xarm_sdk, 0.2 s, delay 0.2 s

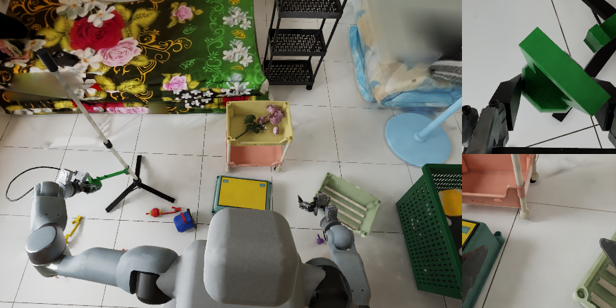R 429 -329 241, 79 21 -57, 26 -97 0, 101. L 419 698 208, 47 -14 -87, -27 -96 1, 54. Camera -48 40 1535, 45 1 -89, 6 -100 2
right.set_servo_cartesian([428.8, -329.4, 241.4, -179.9, -55.3, 14.8])
right.set_gripper_position(850)
left.set_servo_cartesian([419.0, 698.2, 208.2, 179.7, -29.4, -15.6])
left.set_gripper_position(453)

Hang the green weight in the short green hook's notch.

left.set_servo_cartesian([426.9, 687.8, 215.5, 180.2, -29.8, -16.2])
left.set_gripper_position(109)
